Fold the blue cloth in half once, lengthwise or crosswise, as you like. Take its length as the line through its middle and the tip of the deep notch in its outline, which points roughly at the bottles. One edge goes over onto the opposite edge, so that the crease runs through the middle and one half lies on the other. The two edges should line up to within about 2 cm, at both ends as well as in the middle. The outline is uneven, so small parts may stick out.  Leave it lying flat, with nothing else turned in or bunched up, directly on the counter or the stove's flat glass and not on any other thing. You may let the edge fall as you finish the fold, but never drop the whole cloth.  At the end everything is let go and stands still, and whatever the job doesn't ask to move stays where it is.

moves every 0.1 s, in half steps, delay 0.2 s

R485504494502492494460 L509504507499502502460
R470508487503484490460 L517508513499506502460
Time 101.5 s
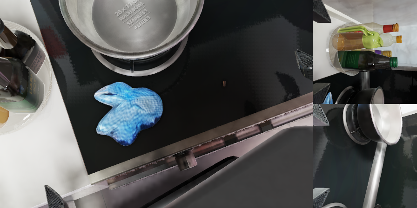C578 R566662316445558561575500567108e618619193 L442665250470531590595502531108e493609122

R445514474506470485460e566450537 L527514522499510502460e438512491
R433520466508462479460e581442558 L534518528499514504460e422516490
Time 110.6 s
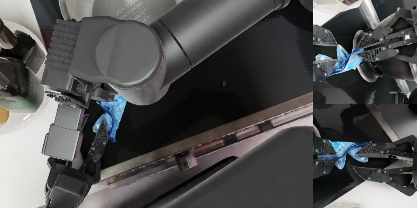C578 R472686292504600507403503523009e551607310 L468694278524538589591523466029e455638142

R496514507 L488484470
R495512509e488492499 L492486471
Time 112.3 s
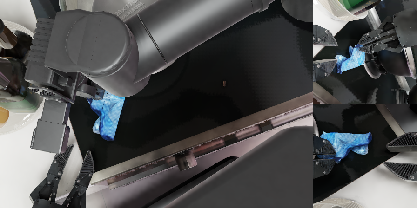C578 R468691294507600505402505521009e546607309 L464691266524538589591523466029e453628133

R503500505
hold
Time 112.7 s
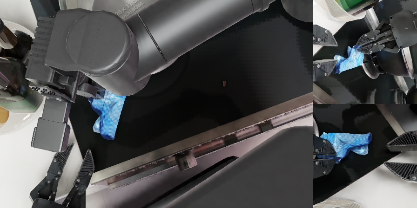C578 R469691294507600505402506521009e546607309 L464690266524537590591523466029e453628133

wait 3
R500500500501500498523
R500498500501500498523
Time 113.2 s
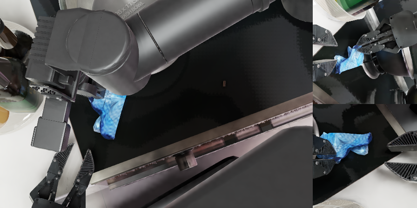C578 R469691294507600505403506522009e546607309 L464690266524537590591523466029e453628133

R496478499500500500518
R496460499500500500507
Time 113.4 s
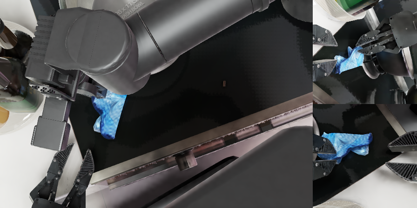C578 R469691295508600505403506522025e546607309 L464690266524537590591523466029e453628133

R505442497504500509500
R518434495505500518500
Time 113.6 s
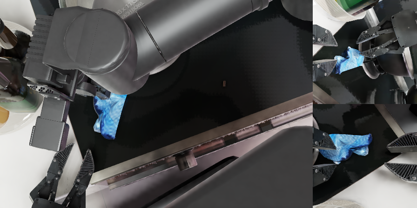C578 R469687294508600505403507522031e547605309 L464690266524537590591523466029e453628133

R536438489506500524500
R547446486508500525500
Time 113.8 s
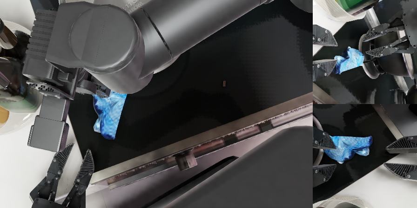C578 R470683294504600506403503522031e549604311 L464690266524537590591523466029e453628133

R539468486504498516500
R521486491502498509500
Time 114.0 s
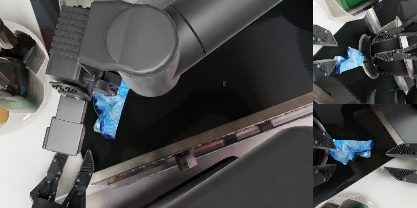C578 R475675293493599509403491523031e558602314 L464690266524537590591523466029e453628133

R511492497
R512496495501500504500
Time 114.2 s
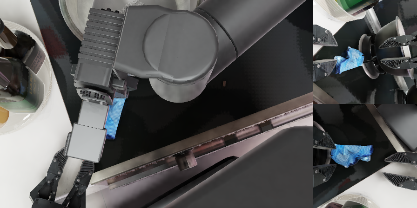C578 R477674292490599510403488522031e562601314 L464690266524537590591523466029e453628133

R511496497
R511498497501500502500
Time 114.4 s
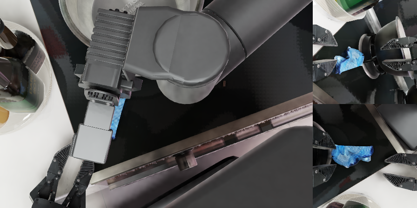C578 R478673291488599510403486522031e564601315 L464690266524537590591523466029e453628133

R509496496501500504500
R507498498
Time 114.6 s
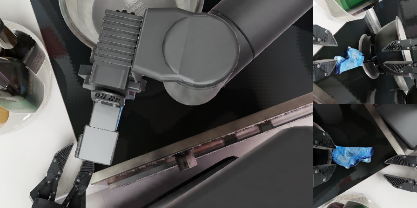C578 R479672291487599511404485522031e565601315 L464690266524537590591523466029e453628133

hold
hold
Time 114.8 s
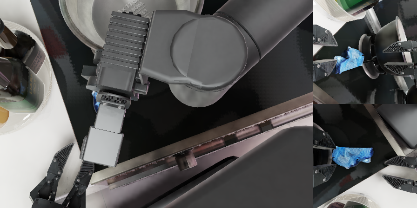C578 R480672291485598511404483521031e566601315 L464690266524537590591523466029e453628133

hold
hold
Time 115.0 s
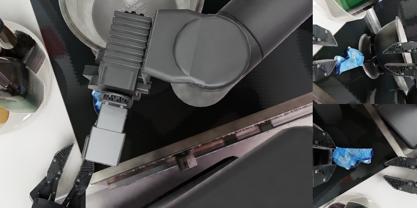C578 R480672291485598511404483522031e567601315 L464690266524537590591523466029e453628133

hold
hold
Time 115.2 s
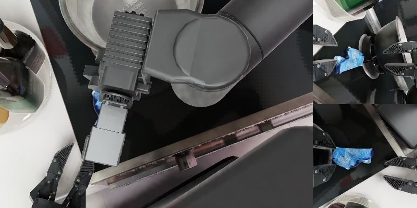C578 R480672291485598511404483522031e567601315 L464690266524537590591523466029e453628133

hold
hold
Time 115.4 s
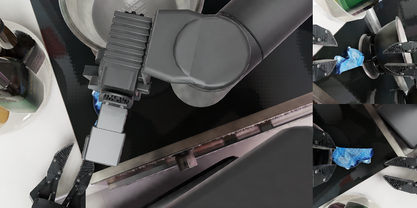C578 R480672291485598511404483522031e567601315 L464690266524537590591523466029e453628133

hold
hold
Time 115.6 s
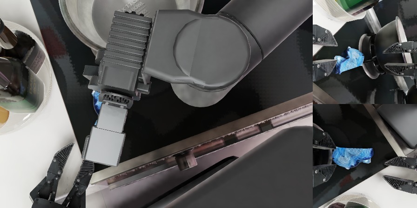C578 R480672291485598511404483522031e567601315 L464690266524537590591523466029e453628133

hold
hold
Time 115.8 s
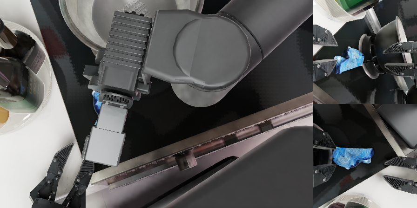C578 R480672291485598511404483521031e567601315 L464690266524537590591523466029e453628133

hold
hold
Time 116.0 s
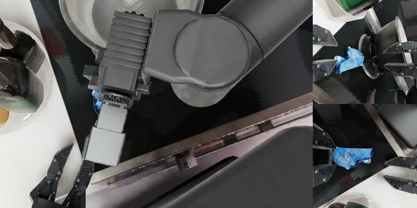C578 R480672291485598511404483521031e567601315 L464690266524537590591523466029e453628133

done
